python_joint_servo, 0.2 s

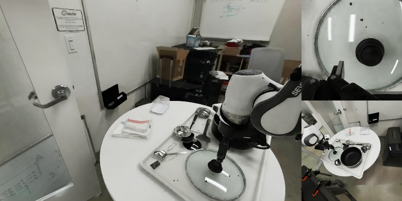R joints 14 37 -1 -129 4 166 -1, 501 111 120, -1 0 -100, -18 98 0, 89. Camera 417 616 593, 61 -63 -48, -71 -70 1
arm.servo_j([0.247, 0.640, -0.023, -2.252, 0.074, 2.893, -0.022])
arm.gripper.move(0.089)

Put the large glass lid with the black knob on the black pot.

arm.servo_j([0.255, 0.698, -0.024, -2.217, 0.080, 2.927, -0.008])
